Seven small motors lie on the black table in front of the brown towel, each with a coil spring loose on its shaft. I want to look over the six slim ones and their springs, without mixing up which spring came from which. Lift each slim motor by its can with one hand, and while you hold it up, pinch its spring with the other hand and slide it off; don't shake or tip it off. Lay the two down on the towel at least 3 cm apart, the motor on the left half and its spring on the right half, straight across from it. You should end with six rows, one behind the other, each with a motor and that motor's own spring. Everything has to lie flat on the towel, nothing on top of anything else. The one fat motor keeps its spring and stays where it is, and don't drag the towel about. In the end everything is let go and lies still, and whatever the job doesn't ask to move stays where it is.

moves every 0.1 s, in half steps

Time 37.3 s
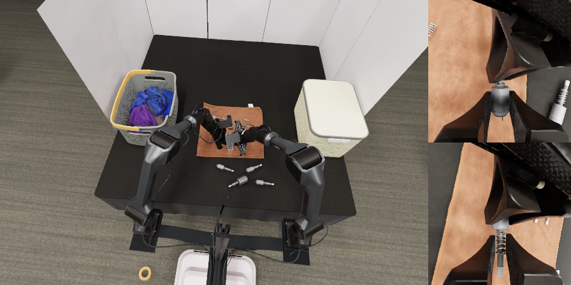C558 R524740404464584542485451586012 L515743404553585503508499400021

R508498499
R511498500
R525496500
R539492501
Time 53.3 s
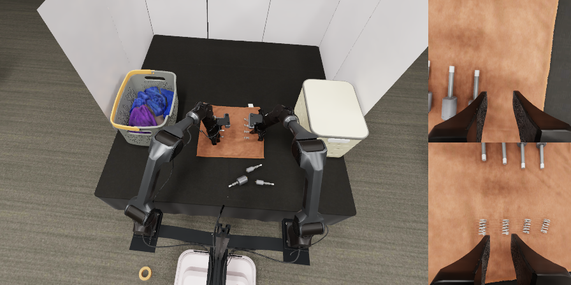C558 R551744423460588526509475596027 L507748409531595503508501400033

R580442601548500468505 L611468398501472497500
R575452593543502472500 L611472398501470497500
R554468570531500481500 L611478400502470499500
R537478551523500486500 L609482401502468499500
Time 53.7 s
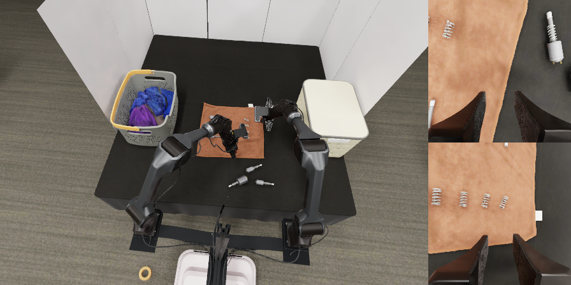C558 R561737436471585543505456590029 L525745391529595508522501402035

R521488531514500491500 L606490402502468499500
R513494519510500492500 L604496403501470497500
R507494514507500495500 L585510422501474497500
R506494513507500495500 L571524442503478497500
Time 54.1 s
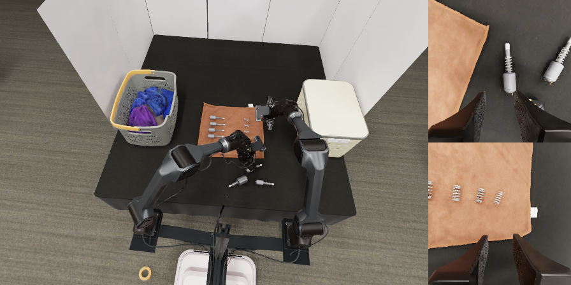C558 R562737438473585545503454589029 L540745375527595513535503406035

R504494511508500497500 L541532471501484497500
R506492511508500497500 L521534493501490497500
R503494509 L508520506501494497500
R503498503 L505510507
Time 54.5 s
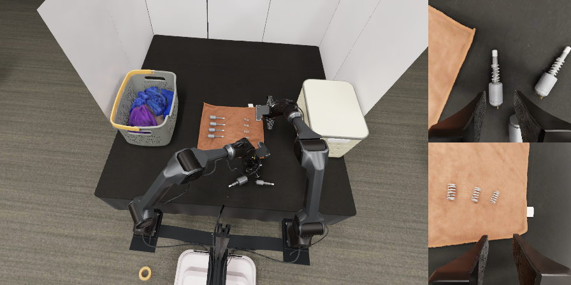C558 R562736439473584547503452587029 L544750372527595514539503408035

L500504506
L499502504
L499504504
L500502506
